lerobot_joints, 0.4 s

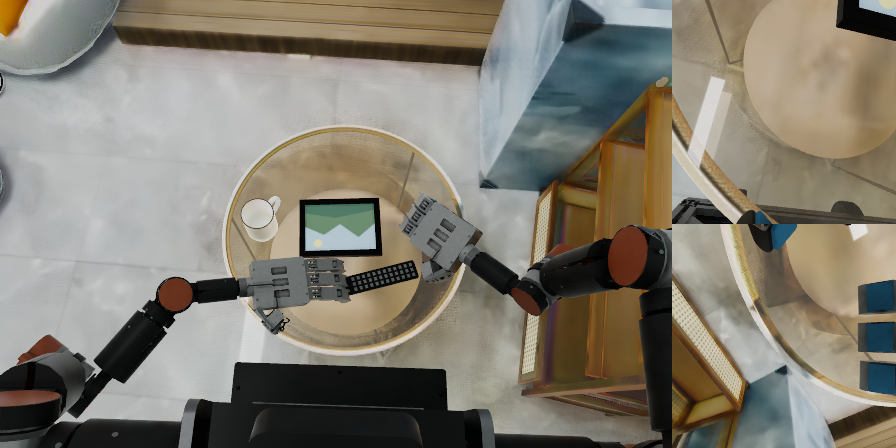R joints 0 86 98 82 -47 -58 -31, 460 -222 86, 14 -49 -86, -96 -27 0, 68, tips -101 -54 143, -117 -137 144, -90 -153 141, -64 -172 138. L joints -104 -74 -53 87 -89 -45 -98, 325 112 29, 5 19 -98, 68 -73 -11, 139, tips -104 37 147, -154 200 130, -123 216 130, -93 232 128. Camera 57 -5 1236, 37 2 -93, 3 -100 -1
{"right_j1.pos": -0.5, "right_j2.pos": 86.1, "right_j3.pos": 97.9, "right_j4.pos": 82.4, "right_j5.pos": -47.1, "right_j6.pos": -58.4, "right_j7.pos": -31.2, "right_grip.pos": 48, "right_thumb_x.pos": -100.8, "right_thumb_y.pos": -53.7, "right_thumb_z.pos": 142.8, "right_index_x.pos": -116.8, "right_index_y.pos": -136.9, "right_index_z.pos": 144.0, "right_middle_x.pos": -89.6, "right_middle_y.pos": -153.2, "right_middle_z.pos": 140.8, "right_ring_x.pos": -64.2, "right_ring_y.pos": -172.3, "right_ring_z.pos": 138.3, "left_j1.pos": -103.9, "left_j2.pos": -74.4, "left_j3.pos": -53.4, "left_j4.pos": 87.0, "left_j5.pos": -88.6, "left_j6.pos": -45.2, "left_j7.pos": -98.0, "left_grip.pos": 96, "left_thumb_x.pos": -103.6, "left_thumb_y.pos": 37.2, "left_thumb_z.pos": 146.7, "left_index_x.pos": -153.8, "left_index_y.pos": 199.9, "left_index_z.pos": 130.1, "left_middle_x.pos": -123.2, "left_middle_y.pos": 215.7, "left_middle_z.pos": 129.9, "left_ring_x.pos": -93.0, "left_ring_y.pos": 231.7, "left_ring_z.pos": 128.4}

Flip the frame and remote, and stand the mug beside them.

{"right_j1.pos": -0.5, "right_j2.pos": 86.1, "right_j3.pos": 97.9, "right_j4.pos": 82.4, "right_j5.pos": -47.1, "right_j6.pos": -58.4, "right_j7.pos": -31.2, "right_grip.pos": 49, "right_thumb_x.pos": -100.3, "right_thumb_y.pos": -53.5, "right_thumb_z.pos": 142.8, "right_index_x.pos": -117.0, "right_index_y.pos": -137.1, "right_index_z.pos": 144.0, "right_middle_x.pos": -89.8, "right_middle_y.pos": -153.6, "right_middle_z.pos": 140.9, "right_ring_x.pos": -64.1, "right_ring_y.pos": -172.2, "right_ring_z.pos": 138.3, "left_j1.pos": -104.1, "left_j2.pos": -81.2, "left_j3.pos": -51.3, "left_j4.pos": 83.9, "left_j5.pos": -81.4, "left_j6.pos": -40.0, "left_j7.pos": -101.6, "left_grip.pos": 98, "left_thumb_x.pos": -103.5, "left_thumb_y.pos": 37.3, "left_thumb_z.pos": 146.7, "left_index_x.pos": -153.4, "left_index_y.pos": 199.3, "left_index_z.pos": 130.5, "left_middle_x.pos": -123.0, "left_middle_y.pos": 215.4, "left_middle_z.pos": 130.1, "left_ring_x.pos": -92.8, "left_ring_y.pos": 231.3, "left_ring_z.pos": 128.6}
